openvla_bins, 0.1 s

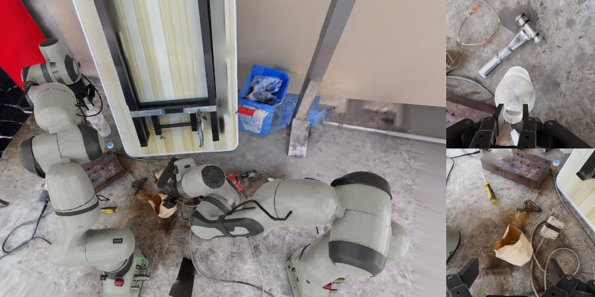R -205 164 1029, -52 23 82, 39 -79 47, 88. L -647 -207 1278, 0 53 85, 59 -69 43, 27. Camera 1240, -1 -51 -86

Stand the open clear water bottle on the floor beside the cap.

128 128 128 128 128 128 255 128 130 131 129 128 128 0
